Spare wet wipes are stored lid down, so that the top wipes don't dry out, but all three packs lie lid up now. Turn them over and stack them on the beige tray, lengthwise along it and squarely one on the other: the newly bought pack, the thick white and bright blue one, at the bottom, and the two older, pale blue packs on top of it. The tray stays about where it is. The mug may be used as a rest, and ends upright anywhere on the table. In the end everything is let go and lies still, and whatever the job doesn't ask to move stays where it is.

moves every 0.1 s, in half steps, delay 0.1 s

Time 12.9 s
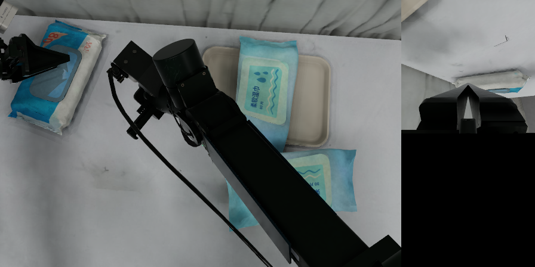C577 R475662309445573541438499421000 L442653318582553521443580520084

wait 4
L474496504502494496500
L450492509503488492500
L405494514509476491500
L379500518514470493500
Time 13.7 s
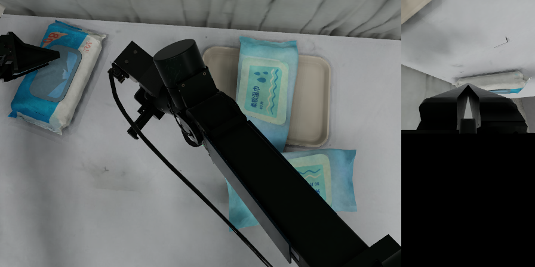C577 R476662309446573541438499421000 L438652319583551524445581520084

L403538514514478499500
L440570506510488503500
L500576500503502508500
L536560502497510510500
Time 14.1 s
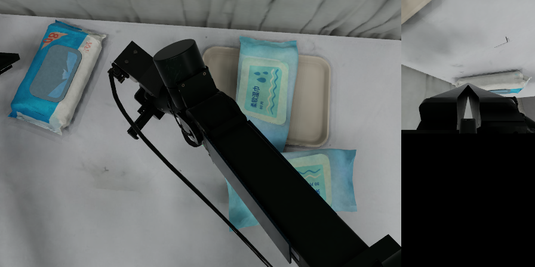C577 R476662309446573541438499421000 L419658321579546541444581517084

L556532498495514510500
L566520492490514507500
L569510481490512505500
L572506473486512505500
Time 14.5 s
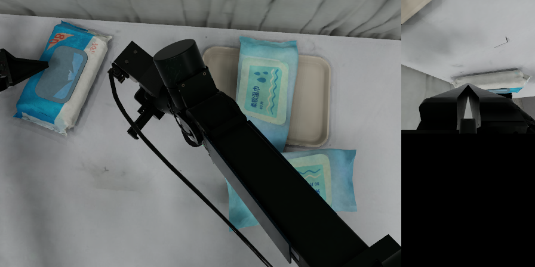C577 R476662309446573541438499421000 L430665320580551532442579520084

L569500475488512505500
L563500478488512505500
L557500480490512503500
L553500481490510503500
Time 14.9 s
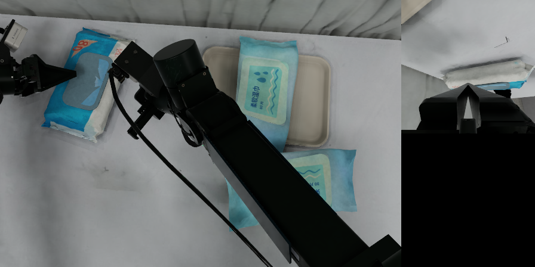C577 R476662309446573541438499421000 L442666316581554522442579520084

L531498486492506501500
L514496493
L502496498
hold
